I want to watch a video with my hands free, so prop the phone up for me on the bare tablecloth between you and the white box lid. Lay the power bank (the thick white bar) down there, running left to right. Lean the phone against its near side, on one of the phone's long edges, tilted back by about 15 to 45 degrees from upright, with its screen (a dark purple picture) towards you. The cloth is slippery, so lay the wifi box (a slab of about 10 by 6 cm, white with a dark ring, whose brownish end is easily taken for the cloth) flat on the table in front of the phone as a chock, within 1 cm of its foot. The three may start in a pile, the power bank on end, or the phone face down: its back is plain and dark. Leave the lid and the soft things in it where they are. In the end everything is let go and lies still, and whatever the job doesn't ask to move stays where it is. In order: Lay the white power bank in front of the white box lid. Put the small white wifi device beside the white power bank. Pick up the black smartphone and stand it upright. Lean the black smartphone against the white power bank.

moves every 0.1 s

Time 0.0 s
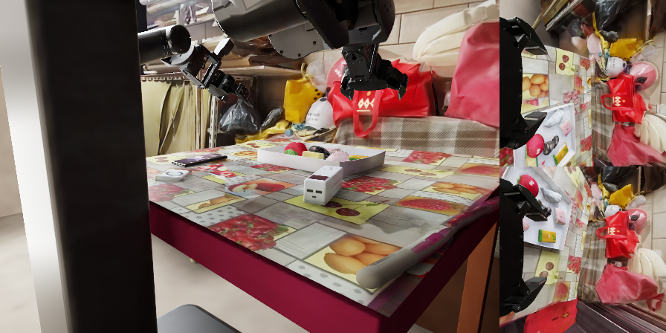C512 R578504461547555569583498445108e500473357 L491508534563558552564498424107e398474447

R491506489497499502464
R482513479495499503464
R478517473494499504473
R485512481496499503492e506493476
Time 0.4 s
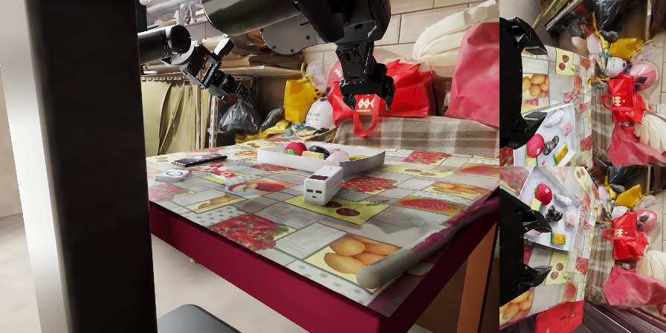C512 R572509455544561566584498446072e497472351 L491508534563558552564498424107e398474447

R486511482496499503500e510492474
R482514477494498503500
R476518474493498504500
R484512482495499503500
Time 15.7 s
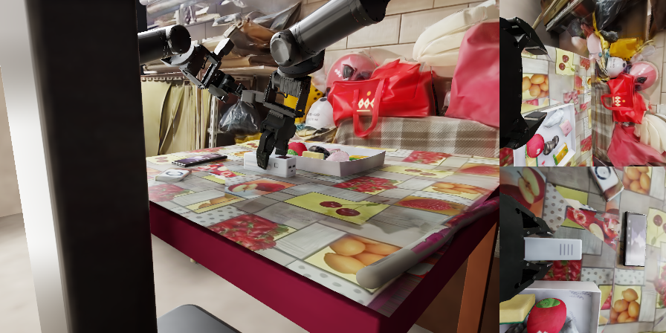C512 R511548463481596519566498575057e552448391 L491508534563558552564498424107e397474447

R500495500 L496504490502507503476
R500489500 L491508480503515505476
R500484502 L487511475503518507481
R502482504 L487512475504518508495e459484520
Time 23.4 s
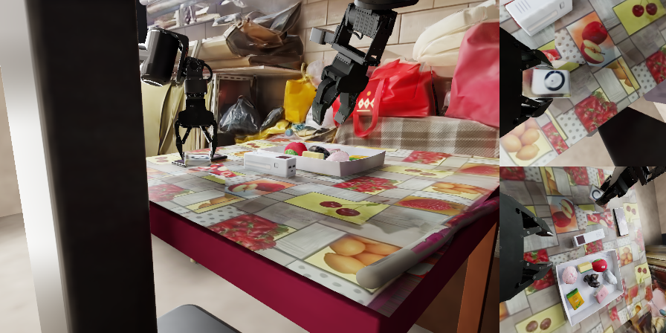C512 R541517437479591537587500549057e564423345 L465541450505598480402501478061e383463474

L533500496499481500490
L533500497499481499490
L533500497500482500490
L533500497500482500490
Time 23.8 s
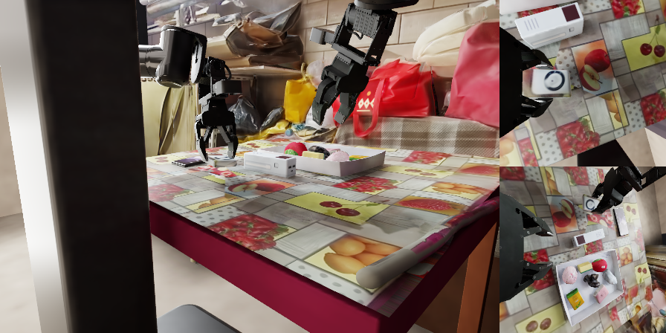C512 R541517437479591537587500549057e564423345 L479541448510598482412501453061e392470464

L535500497500482499490
L533500499500482500490
L520499499500489500490
L517501500500491500490
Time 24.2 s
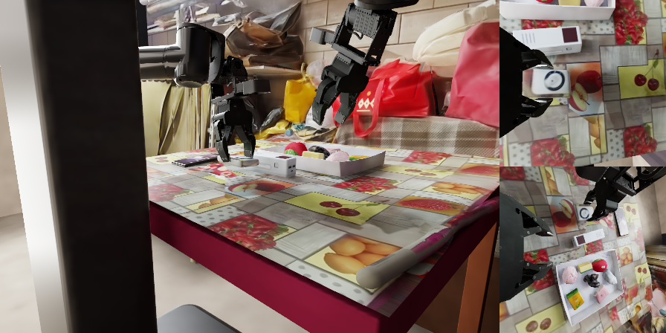C512 R541517437479591537587500549057e564423345 L490542447514598485423501436061e403474456

L518504501500489500490
L521502499500490499490
L510501501500494499490e511501502
L505505502e506500507
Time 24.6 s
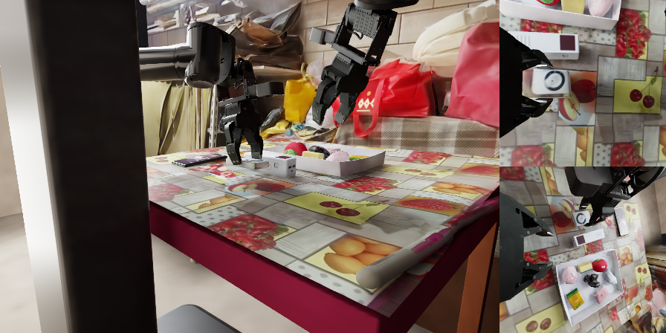C512 R541517437479591537587500549057e564423345 L496543447516598486431501427061e408475453

L503508503501499500490
L502509501
L503507499499499500490
L503507500500498500490
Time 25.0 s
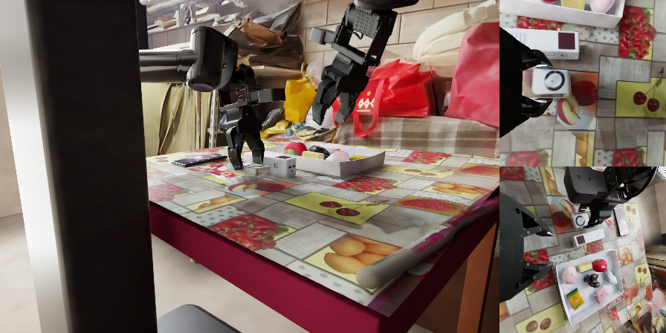C512 R541517437479591537587500549057e564423345 L496546447516598486432501427061e410475454

L503507501
L502507500e504499507
L501505500e503499510
L500502503
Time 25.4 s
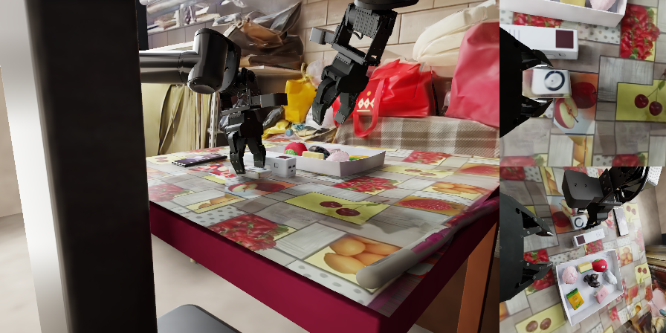C512 R541517437479591537587500549057e564423345 L497548447516598486433501426061e411475455

hold
hold
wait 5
L499502501
L497505501
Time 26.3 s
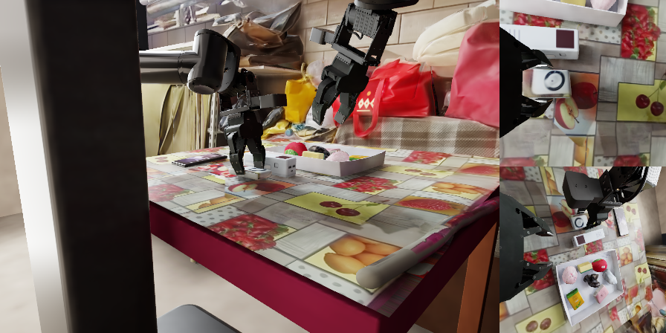C512 R541517437479591537587500549057e564423345 L497549447516598487433501426061e411475455

L496505501
L496504501
L498504500
L499504500e501499507
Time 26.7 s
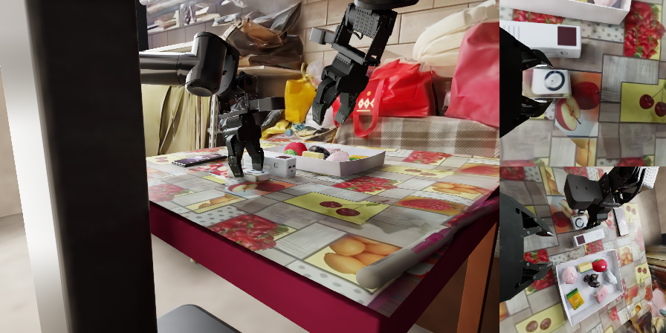C512 R541517437479591537587500549057e564423345 L496551447516598487433501426061e410475455

L499504500e502499508
L500503502
L500503501
L499503500
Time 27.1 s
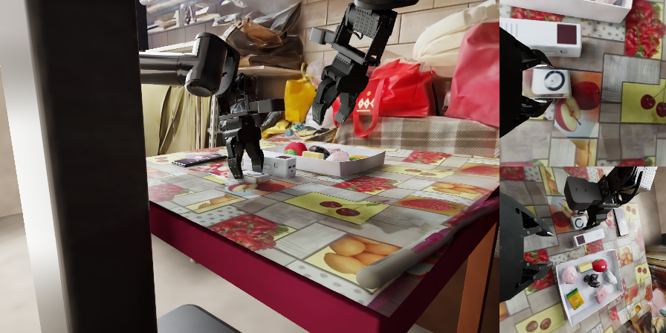C512 R541517437479591537587500549057e564423345 L496551448516598487433501426061e411474457

L500500500
hold
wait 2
L500500500500500500514
L500500500500500500509
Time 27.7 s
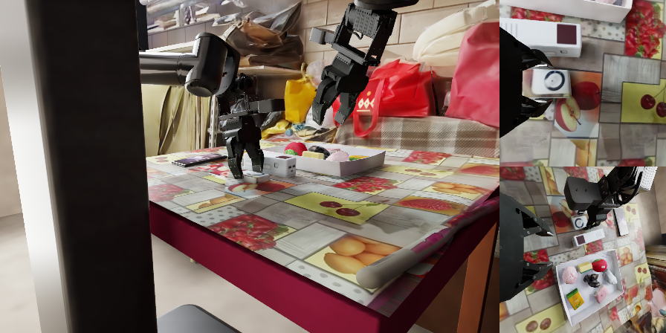C512 R541517437479591537587500549057e564423345 L496551448516598487433501426065e411474457

L500500500500500500507
hold
hold
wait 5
R501499502498499500488 L500485500
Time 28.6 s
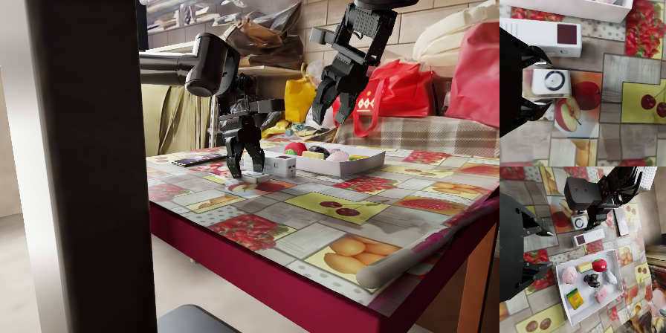C512 R541517436479591536587501549055e564423345 L496550448516598487433501426069e411474458

R501497504496498501488 L500470500
R501496506498498501491 L502471500
R502496507498497501500 L501471501500502499500
R502496506496496501500 L499467503
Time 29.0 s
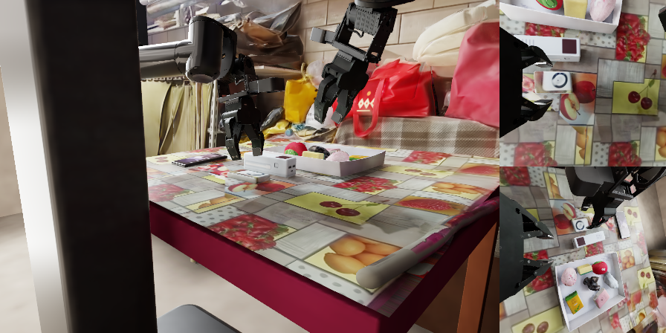C512 R541515438476592531585505552045e565424349 L495538448515598486432500426069e410474462

R502497506498498500500 L501477504501502499500
R502497505498498500500 L498486507501506499525e498495520
R501497504495497501500 L492487512501510500525
R501496507495496502500 L492492520501515499517
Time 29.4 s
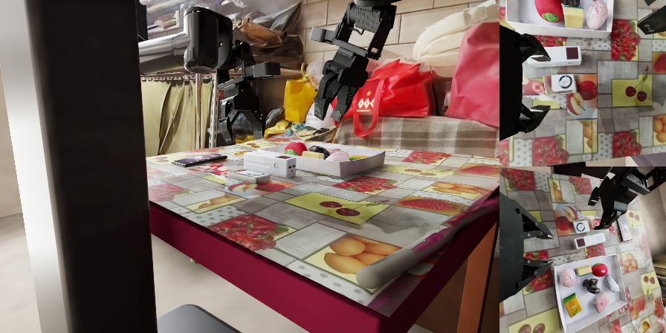C512 R541514440473593525583509555045e566425353 L494532451514598484424501435091e409471470

R502495508496496502500 L490500522501518500500
R503496507496496501500 L488504528502517500500
R502496507496496501500 L489504527501517499500
R501496507495496501500 L489505527501518500500
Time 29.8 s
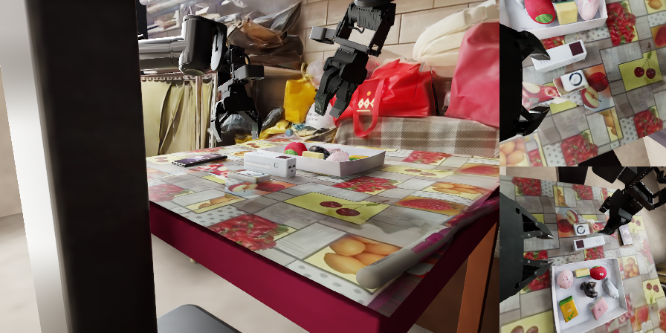C512 R542512442469594517579515559045e567425359 L489533459510598481410501457093e403466481

R502496507495496501500 L488505528502518500500
R502495508496496501500 L488505529502518500500
R502496506496496501500 L488506529501518500500
R502496506496496501500 L489506529502517500500
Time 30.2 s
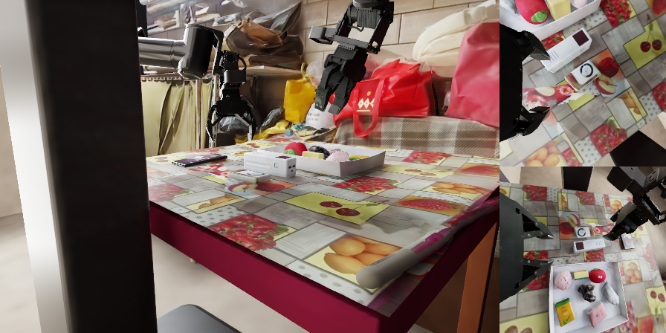C512 R542510444466594509575521562045e568425366 L484536469505598480401502483093e400460490

R502496506495496501500 L488506528502517500500
R502496507495496501500 L487506526501518500500
R502496507496496501500 L487506527501518500500
R503496507496496501500 L487506527501518500500
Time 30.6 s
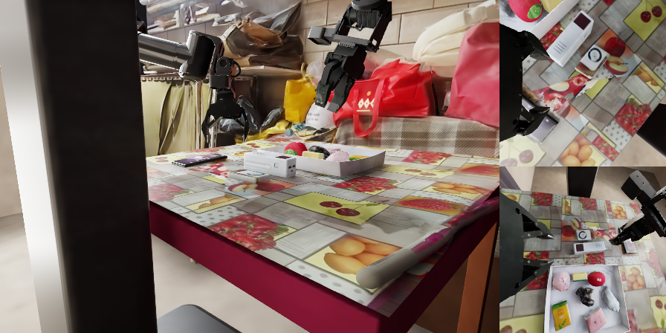C512 R542509446464593501571527565045e569424372 L479538479500598480401502511093e400454497

R502496507495496501500 L487506527501518500500
R502496507495496501500 L487506527501517501500
R502496506495496501500 L488506527501517501500
R503496506496496501500 L488506527501518500500
